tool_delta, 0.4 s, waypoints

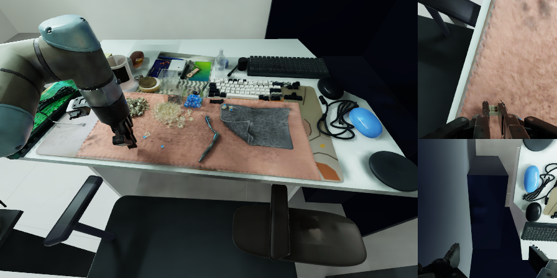R 681 63 375, 2 88 48, -100 0 6, 88. L -241 440 342, 1 100 0, -18 0 98, 15. Camera 482, -3 78 62, 100 3 0

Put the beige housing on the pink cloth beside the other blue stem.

L501500513500500500485
